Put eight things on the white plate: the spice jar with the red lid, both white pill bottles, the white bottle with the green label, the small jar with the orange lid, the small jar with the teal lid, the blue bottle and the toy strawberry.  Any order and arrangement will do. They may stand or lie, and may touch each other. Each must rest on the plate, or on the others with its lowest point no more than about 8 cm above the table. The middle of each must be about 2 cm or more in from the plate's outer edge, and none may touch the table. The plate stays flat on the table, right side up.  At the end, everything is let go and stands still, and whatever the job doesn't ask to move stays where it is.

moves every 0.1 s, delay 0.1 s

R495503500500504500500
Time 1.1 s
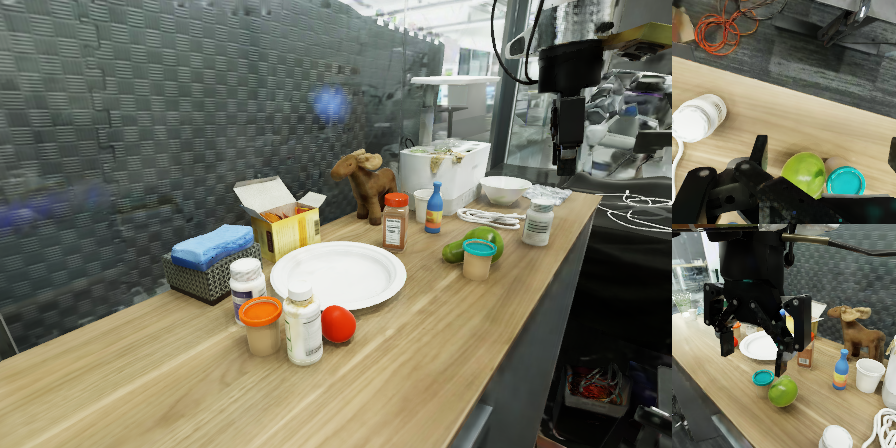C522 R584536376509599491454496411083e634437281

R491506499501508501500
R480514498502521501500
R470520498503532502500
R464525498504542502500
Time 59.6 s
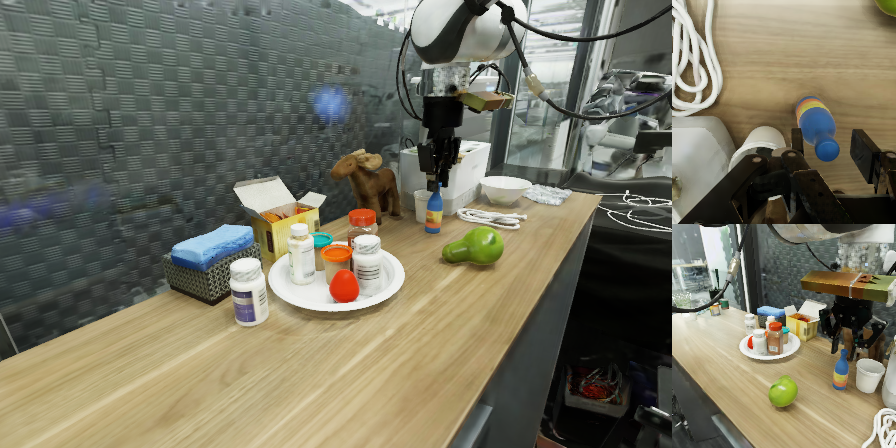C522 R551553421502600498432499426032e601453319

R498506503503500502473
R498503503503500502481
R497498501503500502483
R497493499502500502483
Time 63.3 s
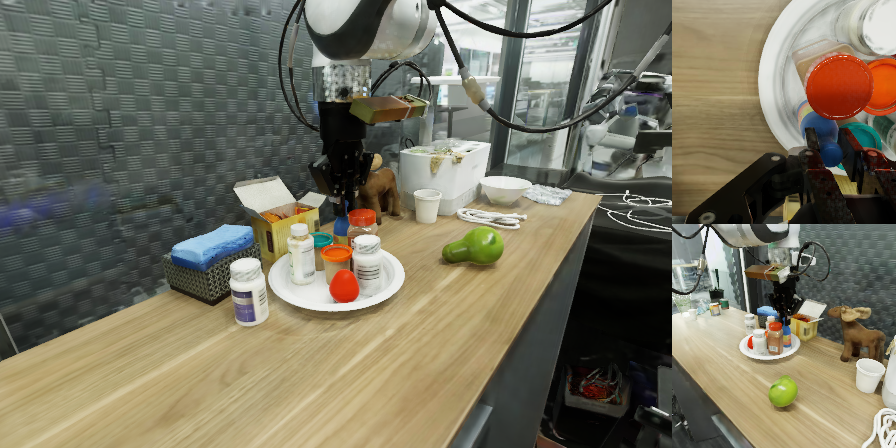C522 R502552388500600500432500427017e589454310

hold
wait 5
R499505502
R498509502
R497510502
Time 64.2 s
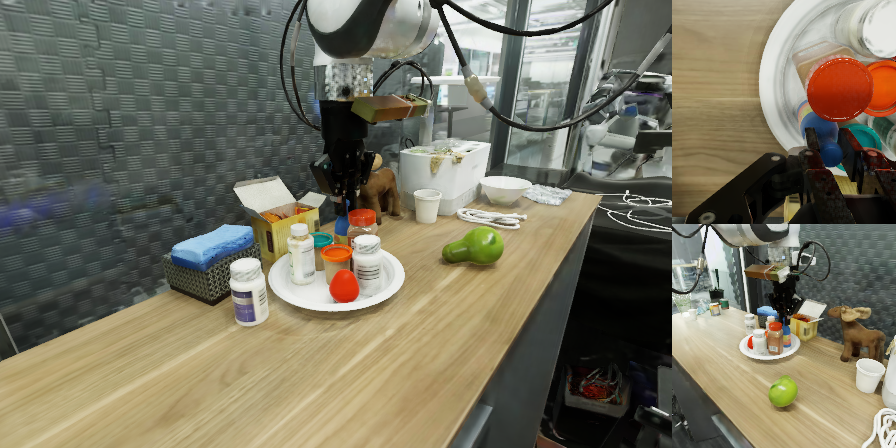C522 R503552388500600500432500427017e589454310

R496511503
R496509503500499500515
R496507503500499500515
R495500504500499500515
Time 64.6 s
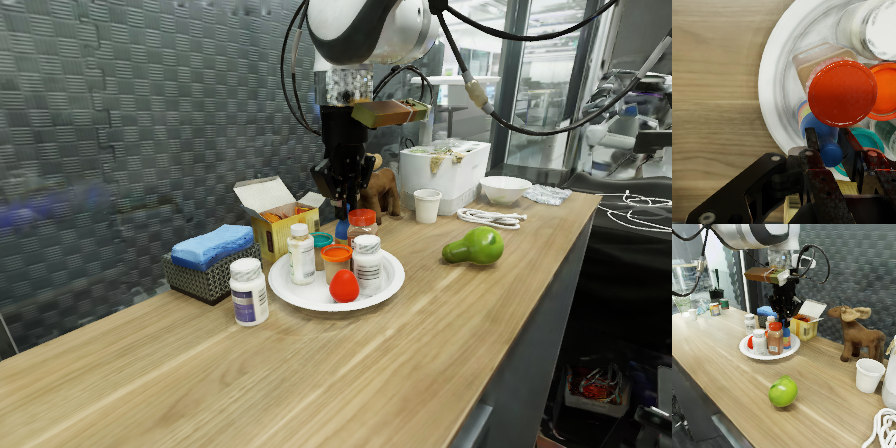C522 R503553387500600499432500427021e589454310

R494494506501499500508
R492483506
R490472505
R484466493
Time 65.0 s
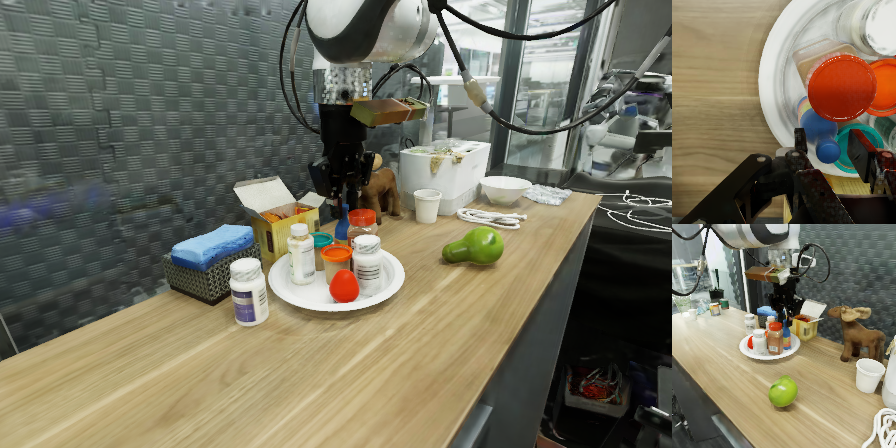C522 R502552388499600501432500426032e589454310

R480464481
R467472461498500498536
R457482446499500497536
R449499437499500497534
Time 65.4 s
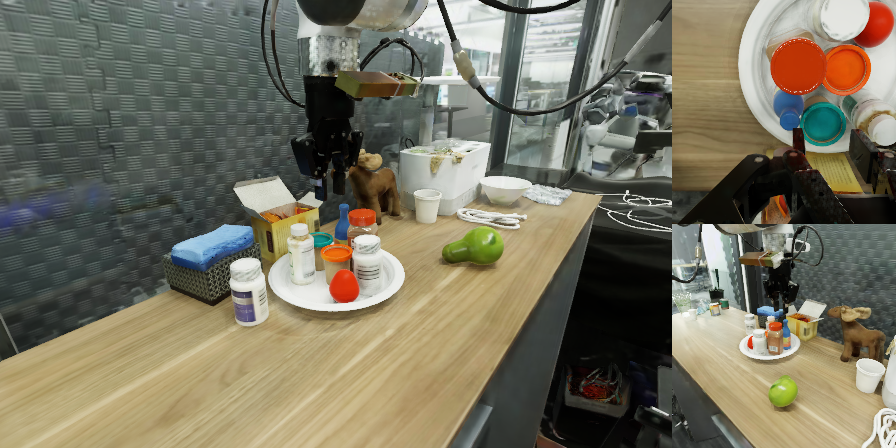C522 R495543382497600501433499426039e588454308

R446513434499501497525
R450523441499501497517
R453528450500501497509
R460526465
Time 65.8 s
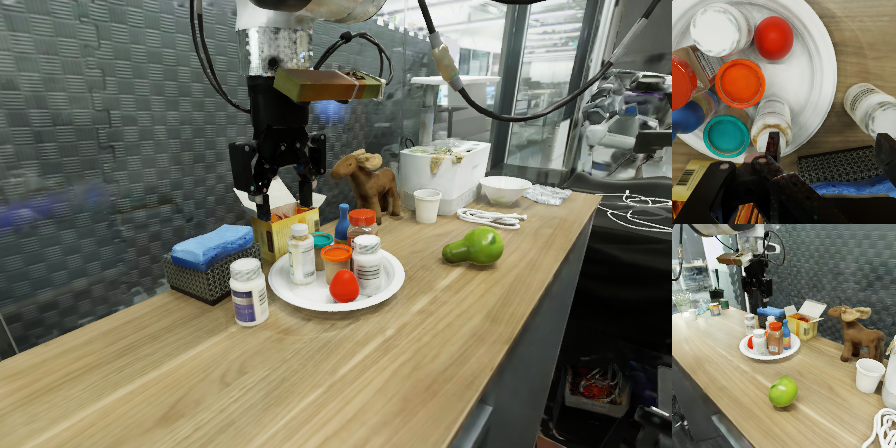C522 R480545361499600500433499426068e584454303

R464522475
R472515487
R478509494
R484505500
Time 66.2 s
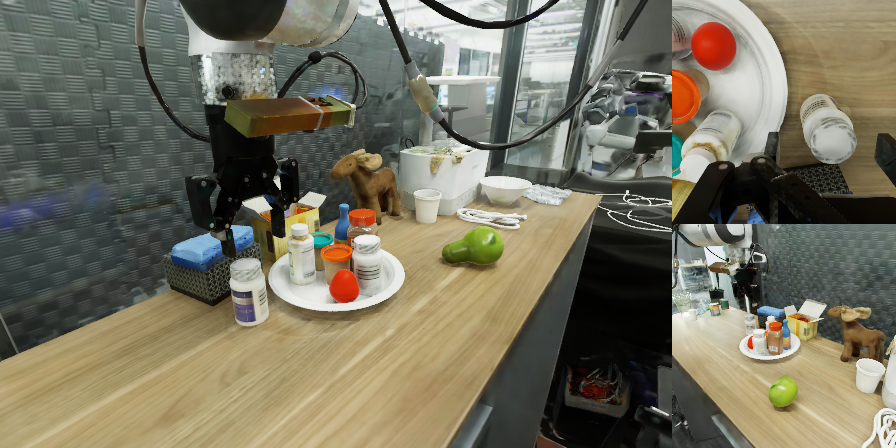C522 R472551351500600499433500426068e579457301

R487503503
R489503503
R490503503
R491503503
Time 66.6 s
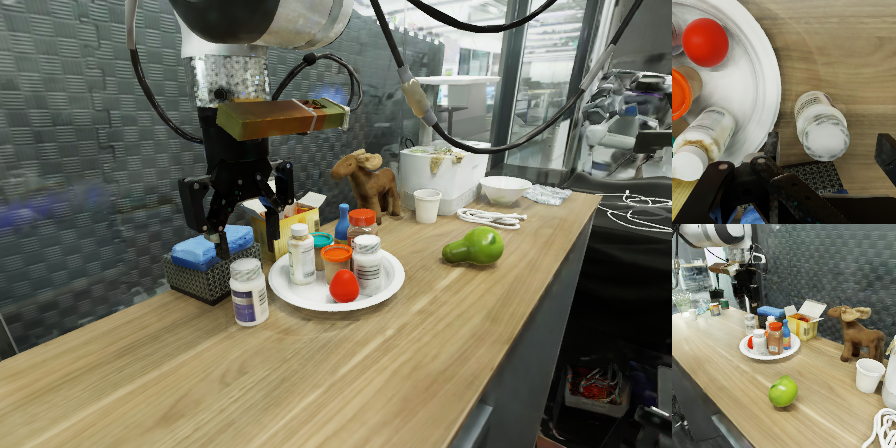C522 R471551350500600500432499426068e578458301

R491503503
R492503502
R495503502
R498501501
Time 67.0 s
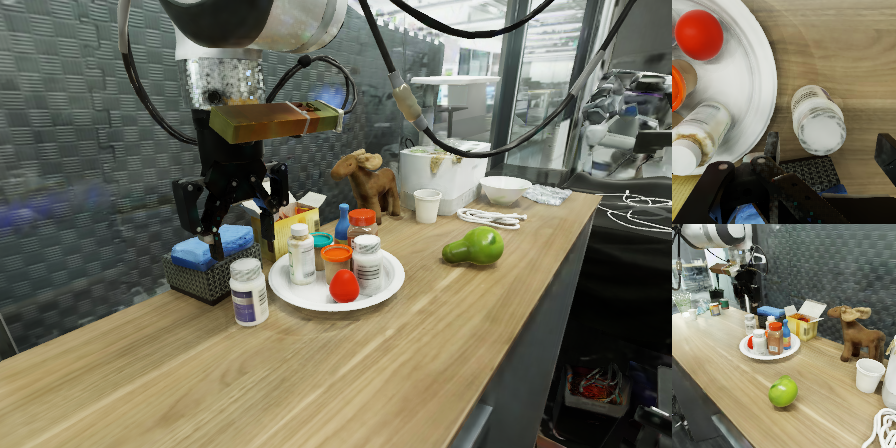C522 R469551351499600500432499426068e577460301

hold
R504498500
R505497500
R504498499
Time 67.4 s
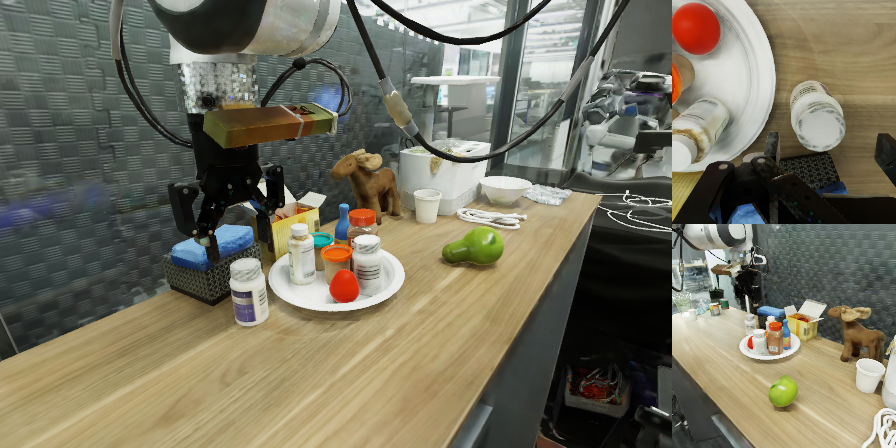C522 R468552351500600501432500426068e575461301

R503499499
R502499498
R502499498
R502499498
R502499499
R501505499
R501511499
R500519500
R499527500
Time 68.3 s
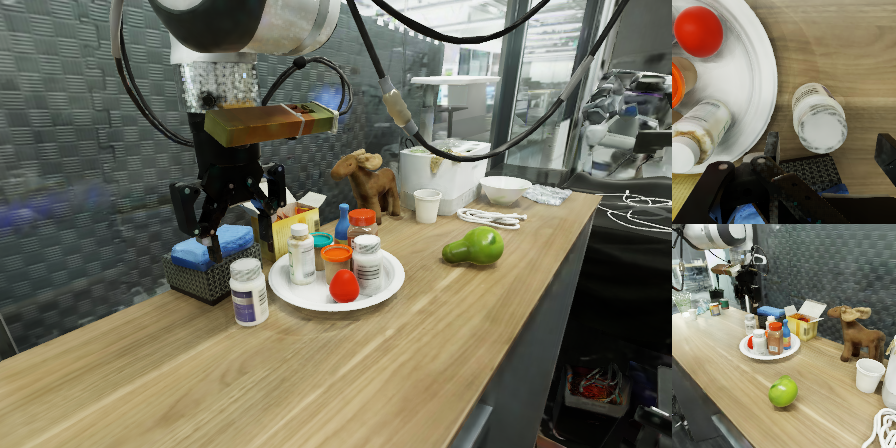C522 R469552351501600500432501427068e575461302

R498528501500500501460
R496526501500500502460
R495518502500500502460
R495512502500500503460
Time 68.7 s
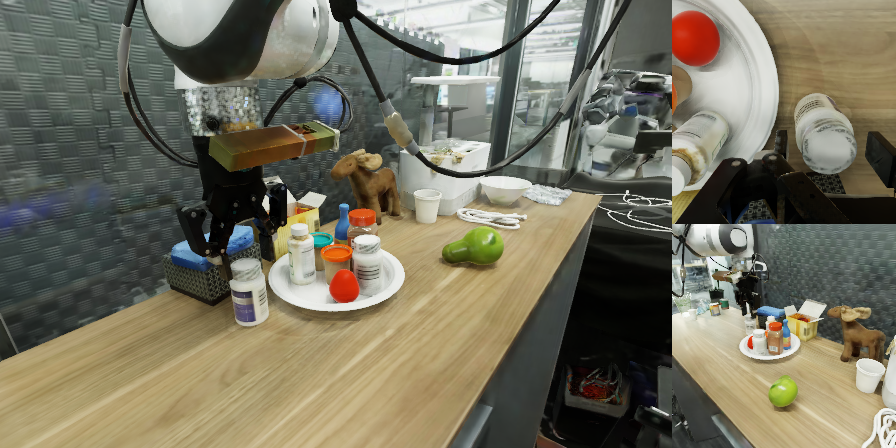C522 R470558351503600499432501427053e574462302

R495506502501500503460
R496504502501500503461
R496498500501500503462
R495492498501500503462
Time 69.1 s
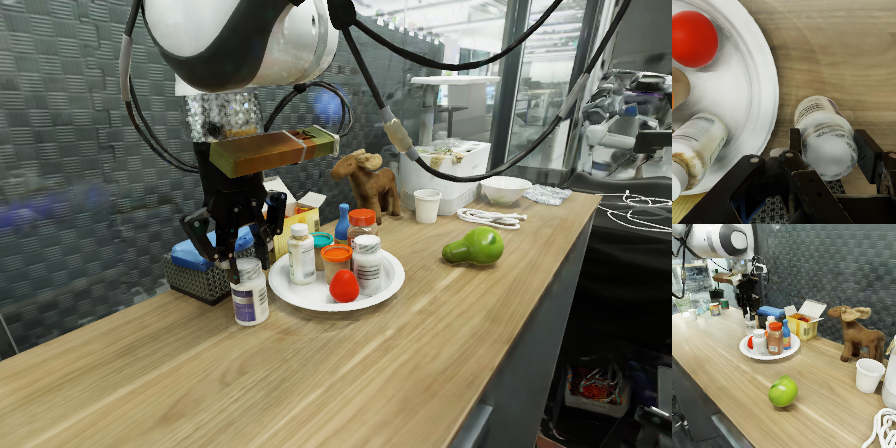C522 R470559351503600499432502427039e574463302

R499480498501500503490
R504469498501500503490
R520465507
R536466514
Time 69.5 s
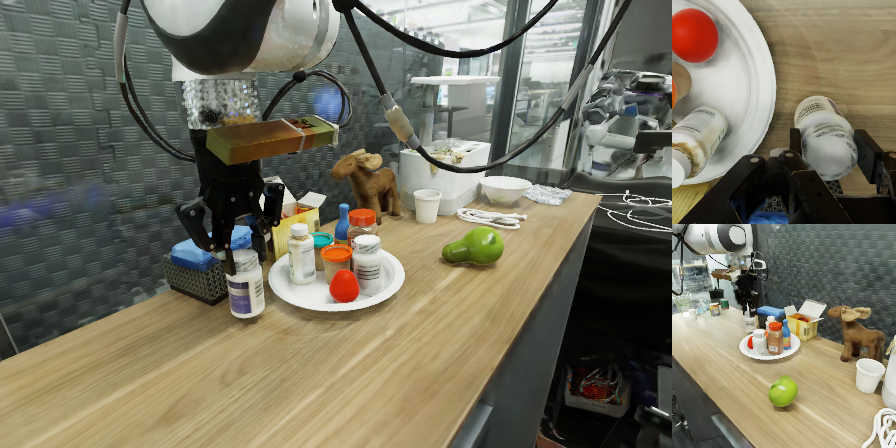C522 R469554351501600500432501426039e575461302

R549480523
R556494527
R550510524
R540520520499498501490
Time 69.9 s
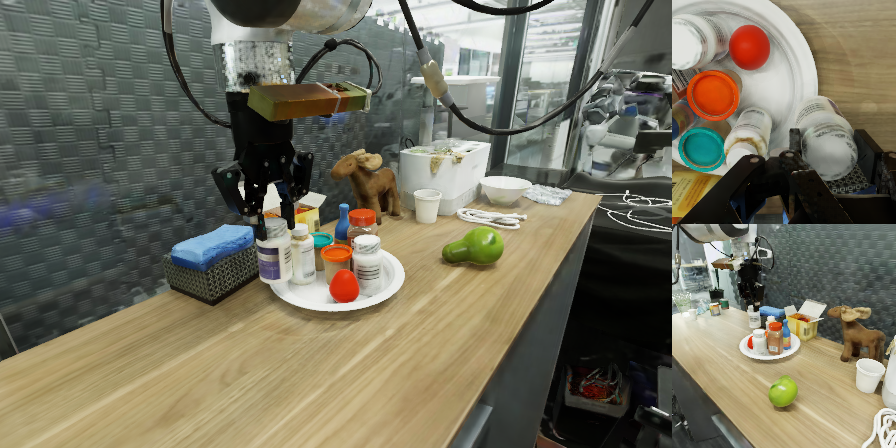C522 R480547358502600501431502428039e582455301

R524524512499497503490
R513523506500497503490
R505519502500497504490
R501514500500498504490
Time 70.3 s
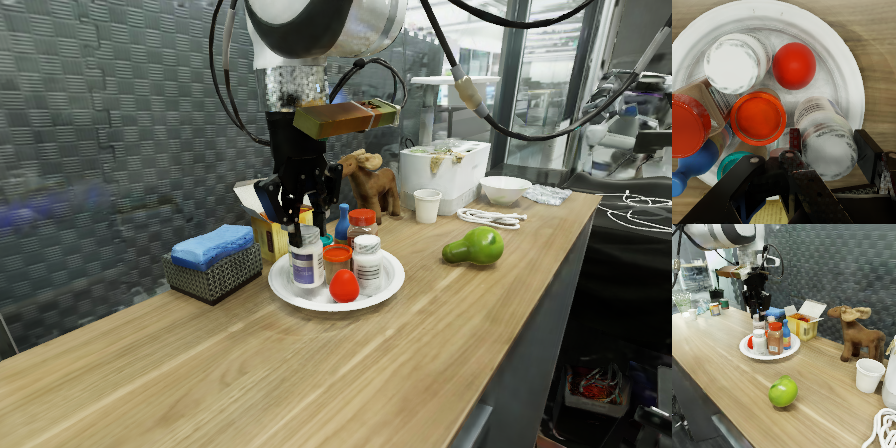C522 R489553363504600500431503428039e585454302

R500510501500498504490
R499508501500498504490
R498506502500498504490
R498505502500498504490
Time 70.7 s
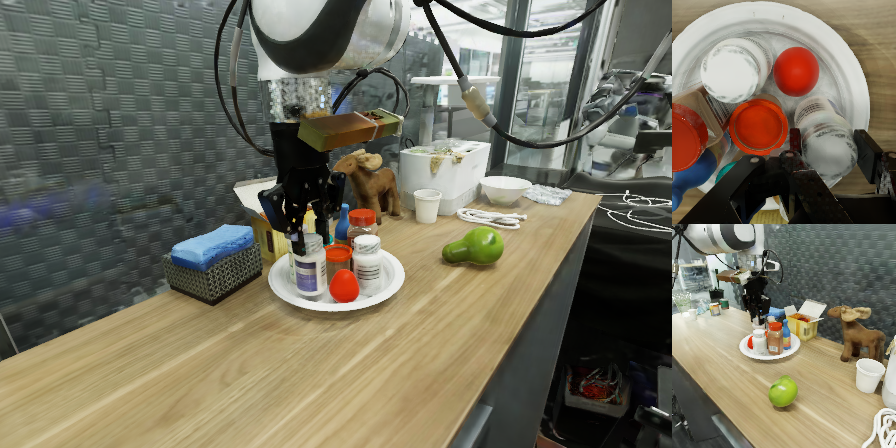C522 R490556363504600500431503428039e585454302

R498504502500498504490
R497504502500498504490
R497503502500498504490
R497503502500498504490
R499503501499499503490
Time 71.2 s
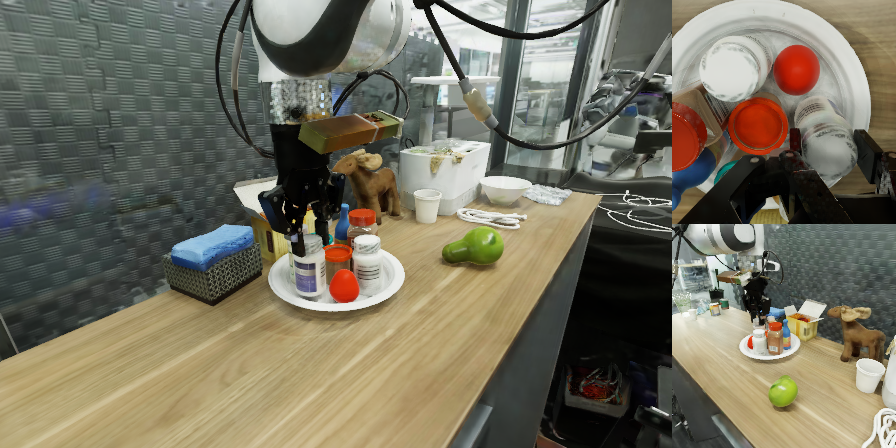C522 R489556363503600501432502427039e585454302

hold
hold
R499498497
R499498497
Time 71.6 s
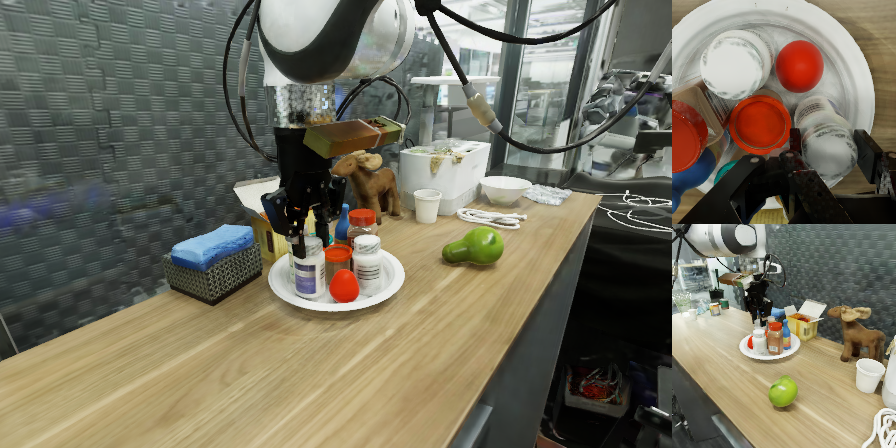C522 R489558364501600500432501427039e585453303

R500498497
R501499499
R501499500
hold
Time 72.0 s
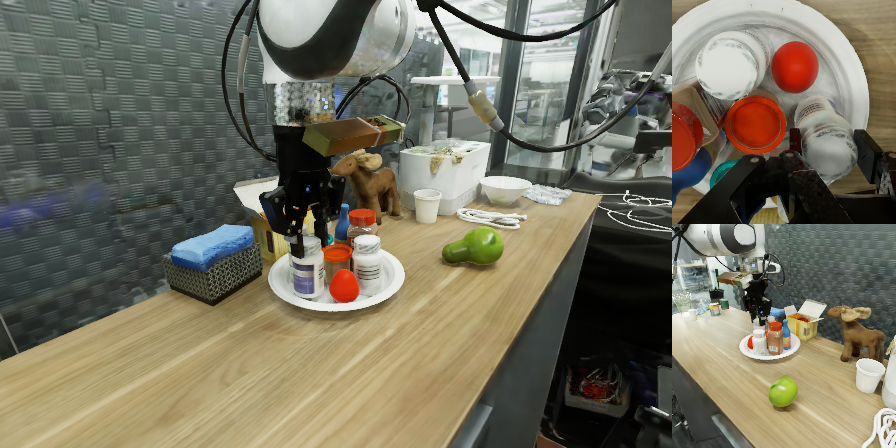C522 R489557363500600500432500426039e586453303

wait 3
R500504500
R501508500
R500509500
R499509501
R498507502501500501515
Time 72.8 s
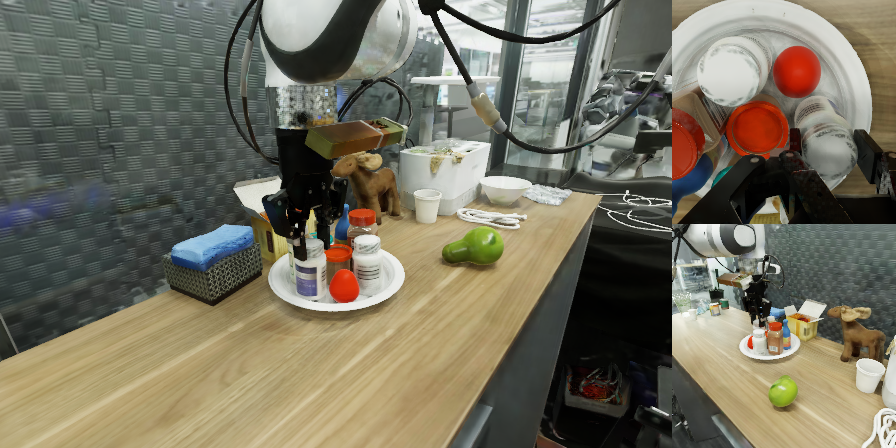C522 R490558363501600499432500427039e586453303

R497505502501500501515
R497500501501500501515
R498495499501500501510
R502481497
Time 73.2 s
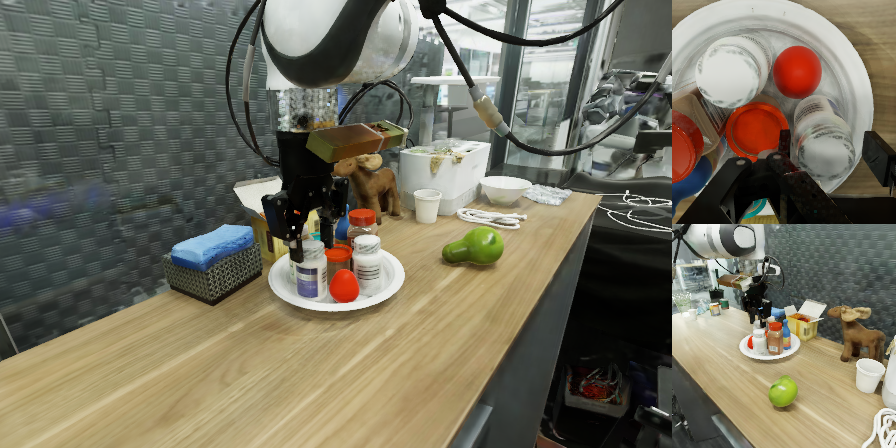C522 R490559363500600500432500427053e586453302

R505468494
R510456490500500500530
R516448486500500498530
R517452486499500498527
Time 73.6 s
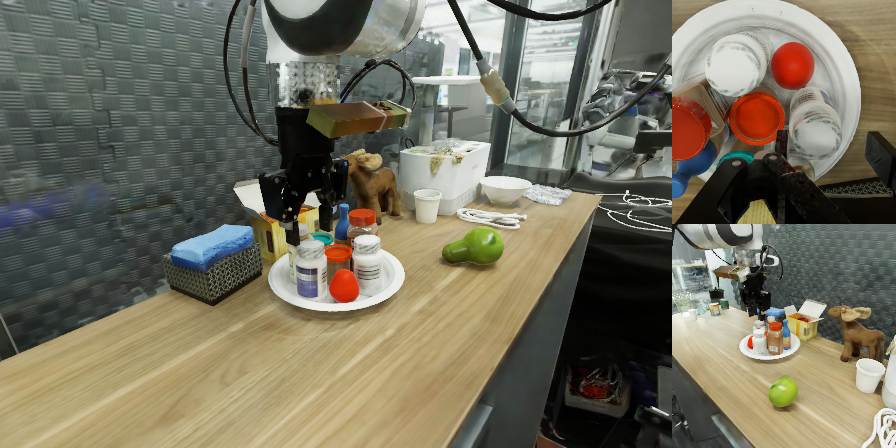C522 R490550362498600500432499426061e589450301

R517459487500500497519
R514473490500500497511
R511485493500501497500
R508496496500501497500
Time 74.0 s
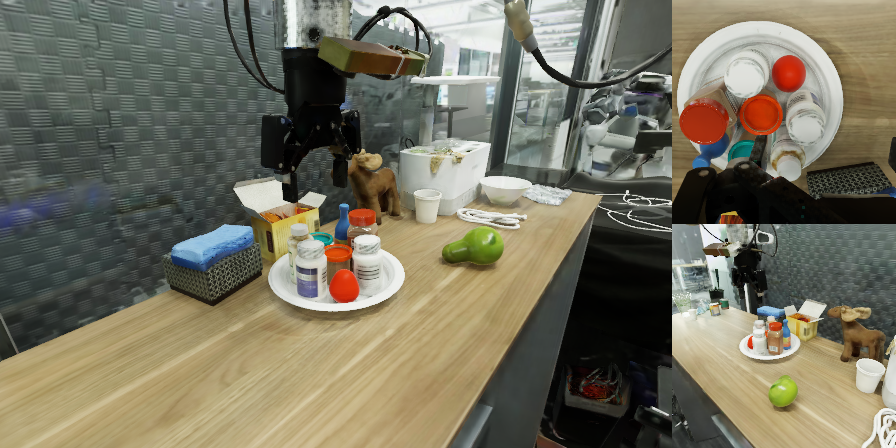C522 R493537359497600500433498426083e595446297

R506501497500501497500
R504503498500501497500
R504502498500501497500
R503501499500501497500
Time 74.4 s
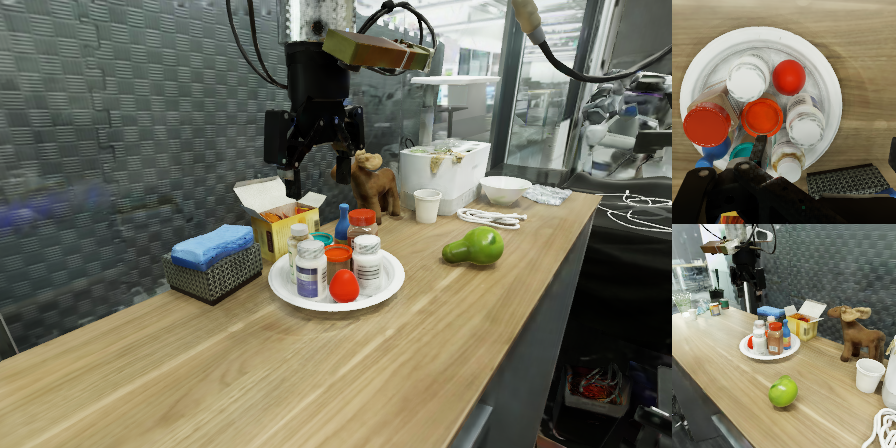C522 R494536358498600500433498426083e596446297

R503500499500501497500
R502500499
hold
R500499502
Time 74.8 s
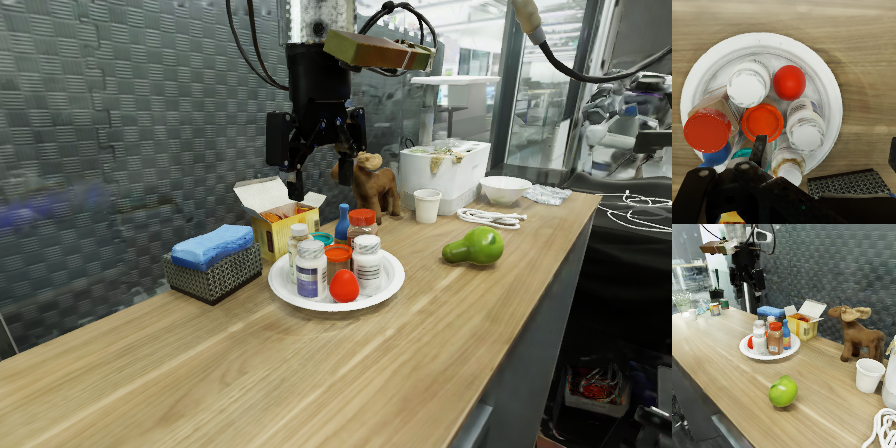C522 R495537357499600499433498426083e596446297

R499499503
R499498504
R498499504
R498499503
